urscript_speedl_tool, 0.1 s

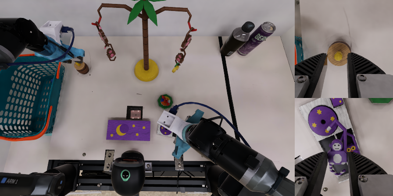R 129 524 20, 5 99 9, 51 -10 85, 31. L -309 490 305, 0 96 29, 100 0 -1, 29. Camera 583, -1 96 28, 100 1 0

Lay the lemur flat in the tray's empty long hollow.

speedl(in_tool([-0.081, -0.037, 0.050, -0.03, -0.04, -0.67]), a=5) # right
rq_move(186) # right
speedl(in_tool([0.000, 0.000, 0.000, 0.00, 0.00, 0.00]), a=5) # left
rq_move(174) # left
